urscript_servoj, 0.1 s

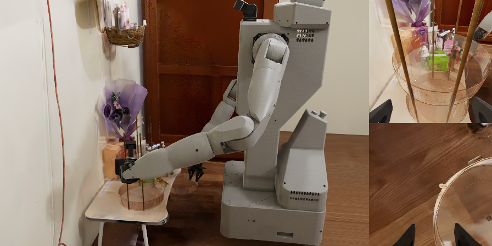R joints -21 -41 80 59 -28 -8 14, 381 -263 96, 21 32 -92, 87 -50 3, 44. L joints 20 58 -31 -62 48 -19 81, 560 435 539, 20 -94 -29, -98 -21 0, 89. Camera 145 1791 1233, 13 -93 -34, -99 -14 0
servoj([-0.3690, -0.7162, 1.4008, 1.0316, -0.4904, -0.1462, 0.2421]) # right
rq_move(132) # right
servoj([0.3425, 1.0062, -0.5422, -1.0753, 0.8359, -0.3274, 1.4192]) # left
rq_move(3) # left

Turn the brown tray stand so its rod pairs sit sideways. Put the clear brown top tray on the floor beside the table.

servoj([-0.3666, -0.7339, 1.3962, 1.0578, -0.4976, -0.1614, 0.2329]) # right
rq_move(128) # right
servoj([0.3393, 1.0053, -0.5441, -1.0769, 0.8334, -0.3305, 1.4177]) # left
rq_move(0) # left
